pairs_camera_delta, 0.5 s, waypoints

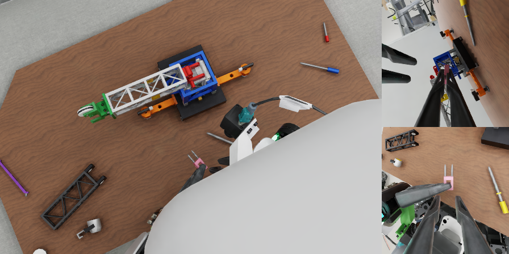R 43 54 687, -62 3 78, 62 -59 51, 19. L 16 75 727, 45 -79 42, -43 22 88, 4. Camera 817, 0 -17 -99

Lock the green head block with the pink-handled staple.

R: position x=+1 y=+0 z=-1 rotation rx=-0.1 ry=+0.2 rz=+0.1 grip=-1 | L: position x=-31 y=-29 z=-47 rotation rx=-0.4 ry=+25.4 rz=-20.8 grip=-4
